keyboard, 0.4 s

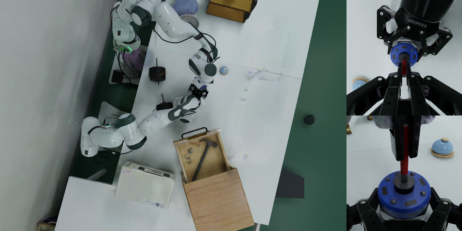R 212 1527 316, 39 41 82, 90 -1 -43, 76. L 208 1441 311, 1 100 1, -99 1 14, 10. Camera 1554, 0 100 5, 100 0 0

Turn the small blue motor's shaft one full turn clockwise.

R> d1 x41 L> e46 x10
